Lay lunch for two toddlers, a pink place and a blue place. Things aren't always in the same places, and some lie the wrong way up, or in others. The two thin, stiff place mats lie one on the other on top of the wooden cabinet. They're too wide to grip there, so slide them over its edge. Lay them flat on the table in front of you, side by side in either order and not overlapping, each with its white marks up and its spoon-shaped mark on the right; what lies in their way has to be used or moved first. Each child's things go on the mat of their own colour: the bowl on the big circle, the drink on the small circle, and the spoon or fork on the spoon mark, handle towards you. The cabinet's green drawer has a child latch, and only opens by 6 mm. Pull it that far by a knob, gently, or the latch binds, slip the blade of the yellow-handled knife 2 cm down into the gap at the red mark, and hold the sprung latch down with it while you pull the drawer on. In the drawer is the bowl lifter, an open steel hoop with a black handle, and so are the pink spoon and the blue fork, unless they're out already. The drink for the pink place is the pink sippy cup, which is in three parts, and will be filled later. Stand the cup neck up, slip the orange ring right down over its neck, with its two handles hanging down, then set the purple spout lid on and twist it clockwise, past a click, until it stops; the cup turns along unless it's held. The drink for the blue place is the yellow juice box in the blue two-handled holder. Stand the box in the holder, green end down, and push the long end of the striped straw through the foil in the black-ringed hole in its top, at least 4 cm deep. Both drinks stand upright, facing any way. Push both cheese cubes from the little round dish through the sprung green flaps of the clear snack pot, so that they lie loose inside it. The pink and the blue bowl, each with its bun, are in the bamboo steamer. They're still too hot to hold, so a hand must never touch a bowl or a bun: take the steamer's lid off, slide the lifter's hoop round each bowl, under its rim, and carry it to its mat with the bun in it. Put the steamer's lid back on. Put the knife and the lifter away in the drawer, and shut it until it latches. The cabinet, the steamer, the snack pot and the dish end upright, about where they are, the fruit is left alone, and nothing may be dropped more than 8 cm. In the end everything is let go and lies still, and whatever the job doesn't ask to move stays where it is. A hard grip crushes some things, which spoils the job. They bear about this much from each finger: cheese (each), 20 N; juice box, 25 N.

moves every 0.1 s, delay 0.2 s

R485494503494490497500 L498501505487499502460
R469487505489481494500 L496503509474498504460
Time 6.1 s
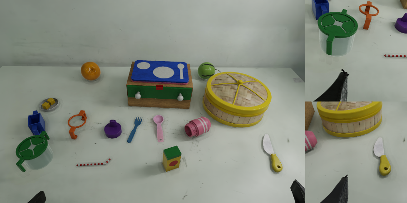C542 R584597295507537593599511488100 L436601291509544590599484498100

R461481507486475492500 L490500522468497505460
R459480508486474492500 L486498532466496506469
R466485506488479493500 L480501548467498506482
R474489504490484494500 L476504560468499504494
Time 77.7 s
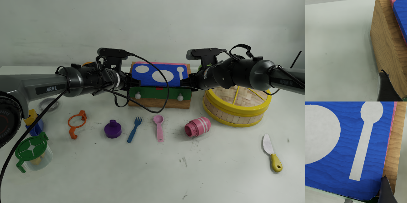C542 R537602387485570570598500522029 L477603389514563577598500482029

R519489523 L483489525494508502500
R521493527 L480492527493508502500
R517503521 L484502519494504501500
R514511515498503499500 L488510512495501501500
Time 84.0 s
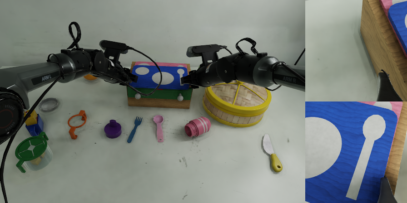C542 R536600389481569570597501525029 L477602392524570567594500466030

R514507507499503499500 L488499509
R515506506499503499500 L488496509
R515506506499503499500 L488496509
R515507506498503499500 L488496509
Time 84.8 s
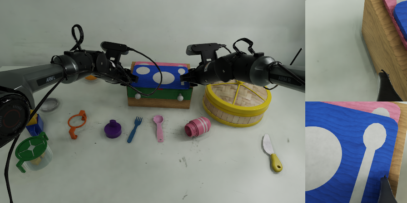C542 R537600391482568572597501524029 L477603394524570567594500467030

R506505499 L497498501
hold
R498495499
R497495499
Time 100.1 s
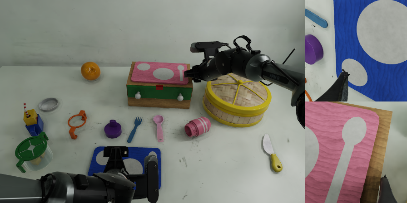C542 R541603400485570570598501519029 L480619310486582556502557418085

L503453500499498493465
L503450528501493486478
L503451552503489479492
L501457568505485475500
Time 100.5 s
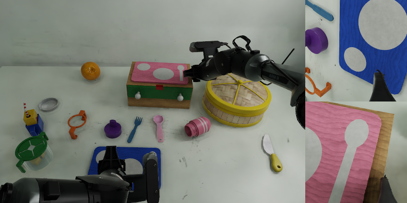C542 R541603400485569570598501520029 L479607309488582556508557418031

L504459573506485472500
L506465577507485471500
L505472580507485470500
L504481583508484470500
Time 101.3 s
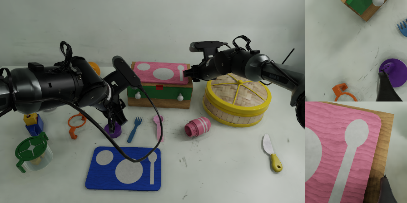C542 R541603400485569571598501520029 L474594357506578562570541442030

L500484588511481469500
L499487583511482471500
L498490578511483473500
L499495561510486478500
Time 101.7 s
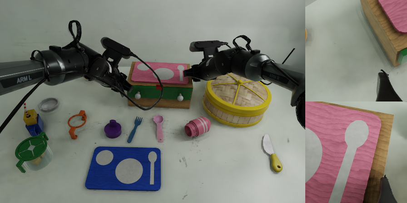C542 R541603400485569571598501520029 L473596384513572569591519463030

L500498547509490483500
L503499532508494488500
L505497523508496492500
L508498516507498494500
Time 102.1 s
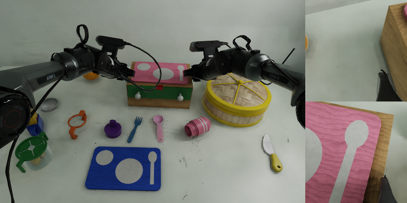C542 R541603400485569571598501520029 L472601399515567573597503477030

L511498513507500496500
L510493511508501498500
L508487510508501498500
L507483509508502498500
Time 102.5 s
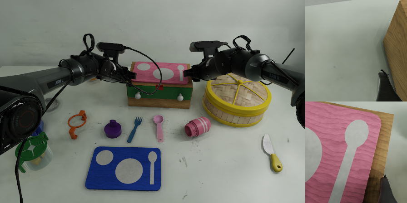C542 R541603400485569571598501520029 L473607401514567573598500481030

L507482508507502498500
L506483508507502499500
L506483508507502499500
L505485507506502499500
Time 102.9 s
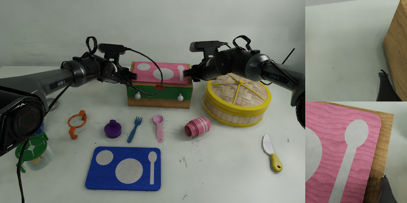C542 R541603400485569571598501520029 L473606401514566574598500481030

L504489505504501499500
L502493502
L501497501
hold
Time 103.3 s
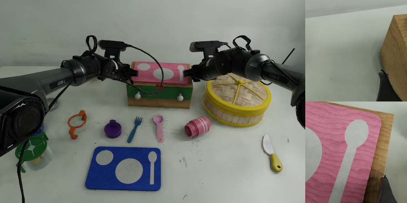C542 R541603400485569571598501520029 L475603403516562577598499480030

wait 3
R496502500 L502502500
R492505500 L504504500
R486505500 L511504499
R482504501 L516504499
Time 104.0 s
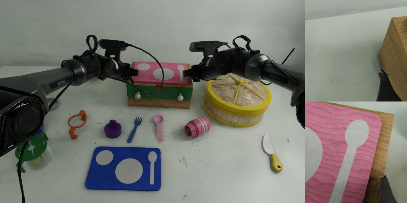C542 R540603399485569571598501520029 L475603403516562577598500480030

R487504502 L513504499
R493504503 L506505498
R494504502 L505506498
R494504501 L505506497
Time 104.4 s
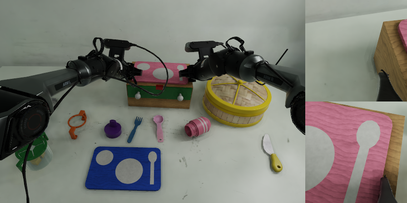C542 R538603400486569571598500519029 L478602404516561578598500480030

R494505494 L505506490
R493505487 L504506483
R493505481 L504507478
R492504479 L505506476
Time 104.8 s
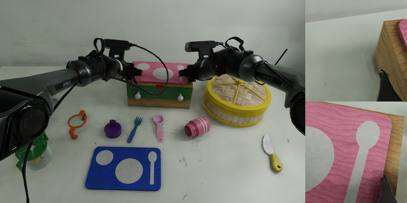C542 R538603399486569571598500519029 L477603402515561578598500481030

R493504478 L505506476
R493504478 L504505475
R493504478 L504506475
R493504478 L505506475498502499500
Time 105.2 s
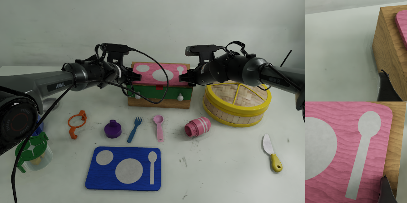C542 R537603392486569571598500518029 L477603395515561578598501481030

R493504478499498500500 L505506475
R493504477 L504505475
R493504484 L505504482
R494504491 L506504489
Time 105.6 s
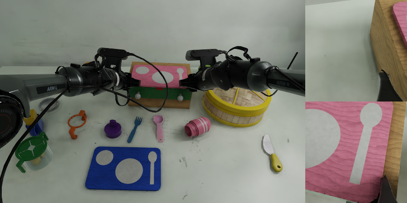C542 R537603386486569571598500519029 L477603388515562577598500481030

R494504495 L506504493
R494503496 L506504494
R494503496 L506504494
R494503497 L506504494
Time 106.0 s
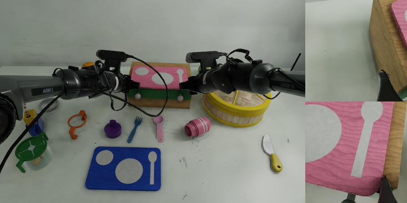C542 R537603384487569571598500519029 L476603387515561578598500481029

R495502497 L506503495
R495502498 L506503497
R495502498 L505502498
R495502498 L505502498
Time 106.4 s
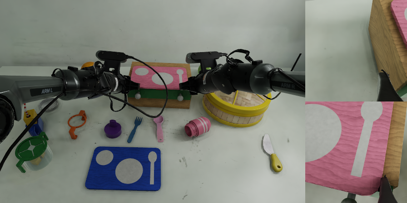C542 R537603384486569571598500519029 L476603386515562577598500481029

R496502498 L505502498
R496502499 L505502498
R496502495 L504501495
R496501491 L504501491
R496501492 L504501492
R496501495 L505500496
R506499498 L495498499
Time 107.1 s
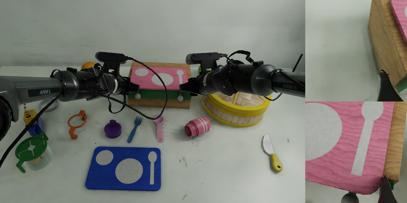C542 R536604382486570571598500519029 L476604384515562577598499482029

R516497499 L485496500
R521496500 L479495501
R526494501 L474493504
R523491495503500492521 L462484501501497501500
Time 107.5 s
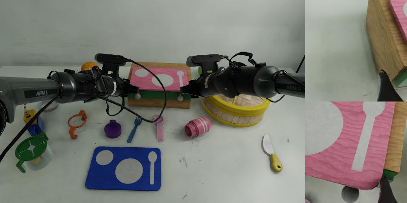C542 R537605380484570570597500522029 L477604382519562576597499477029

R519487488505499483521 L451476497501495502500
R514486484506498476509 L442470494500494502500
R511486482507497472500 L440470492499494501500
R509487485507498471500 L445474491498495501500
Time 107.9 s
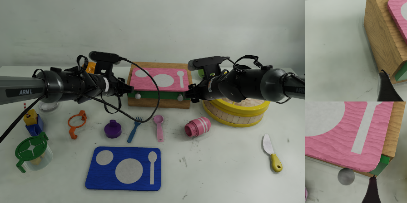C542 R538603375489569571595487528049 L471598380521560577597499475029

R508488488507499472500 L450478490497495501500
R503489494508500472500 L464488493497496500500
R499490499508500472500 L475495496497497500500
R494492506508500471500 L481501498497497500500
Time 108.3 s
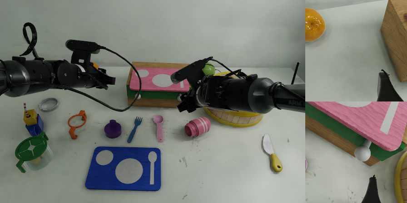C542 R532601368501565576583457536049 L460590377519560578597500476029

R489494512509500471500 L483502499497497500500
R485494515509499471500 L482501500497496500500
R484493516509499471500 L483500500497496500500
R484493516509499471500 L486500500498497499500
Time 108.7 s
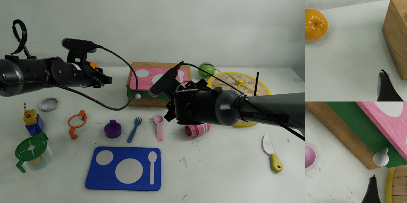C542 R523602367513557581562431538049 L459590377519560578597500477029

R484492516509500471500 L491498501
R483492517510500472500 L496497501
R483491517510500472500 L499498501
R492493524509500476500 L501498501
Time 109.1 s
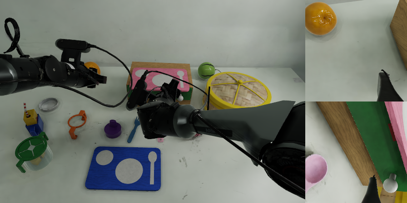C542 R510603369522545587534414537049 L455591377517562577598499479029

R501495531508501480500 L501498501
R512496534506504488500 L501498501
R523496535505506493500
R527493527504507497500
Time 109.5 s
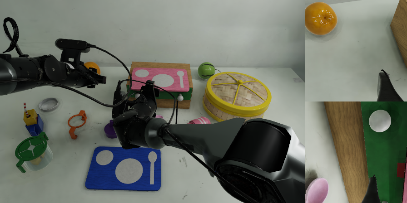C542 R501605374523535591511406533049 L455590377517562577598499479029

R526491520504507499500
R522490515504506500500
R519490513504506500500
R519490513503506500500
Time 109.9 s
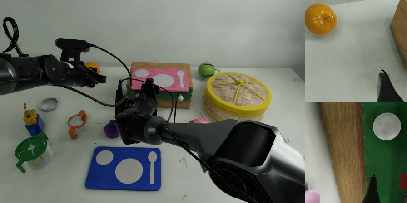C542 R503606378525534591509406532049 L455590377517562577598499479029

R519490513503506500500
R518492510503505500500
R513495506502504499500
R506497502
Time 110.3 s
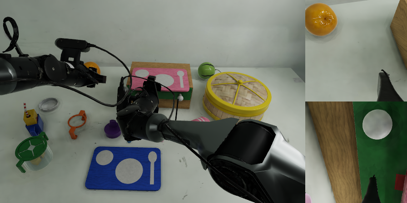C542 R506604381527532591510405530049 L455590377517562577598499479029

R502499500
hold
hold
hold
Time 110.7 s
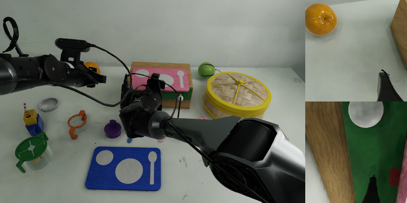C542 R508604381530531590510405529049 L455590377517562577598499479029

R500500499500500500460
R500500500500500500460
R500500500500500500466
R500500500500500500485
R500486499505500499490
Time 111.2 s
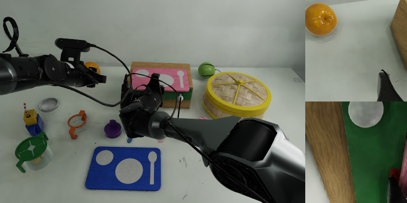C542 R508603381530530591509405529010 L455590377517562577598499479029

R501473499509500498491
R501466498512501498491
R501466497512501498493
R501478497507501499494
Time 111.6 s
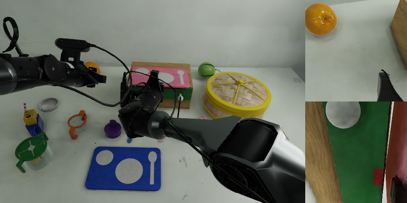C542 R508597382530522593507402521006 L455590377517562577598499479029

R500485497504500499495
R499488498503499499495
R499488498
R499488498
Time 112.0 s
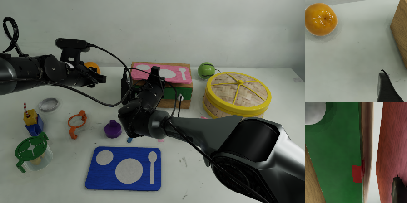C542 R509595382531518593506402517006 L455590377517562577598499479029

R499487498
R498489498
R499493499
R500498499
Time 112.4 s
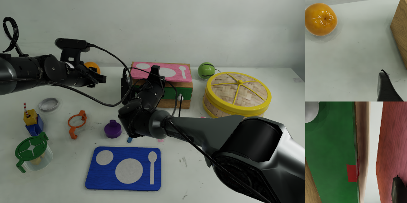C542 R509592382531516594505401515006 L455590377517562577598499479029

hold
hold
hold
hold
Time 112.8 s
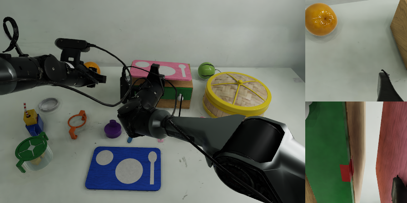C542 R509592382531516594505401515006 L455590377517562577598499479029

R511494477497500500495
R522488454494499500495
R529486438493498502495
R530487432493498505495
R532495431493498508495
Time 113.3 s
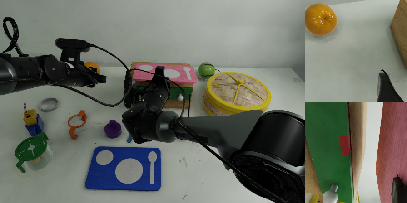C542 R514588370529520594503402520006 L455590377517562577598499479029

R533502431493497510495
R533506431494497512495
R532508432494497513495
R530515433493497511495
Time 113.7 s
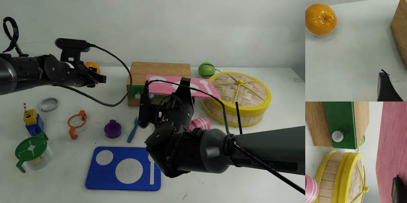C542 R526584346523527593511404525006 L455590377517562577598499479029

R530522433492497509494
R525541445490499498495
R522556457488501487495
R516561472489502483495
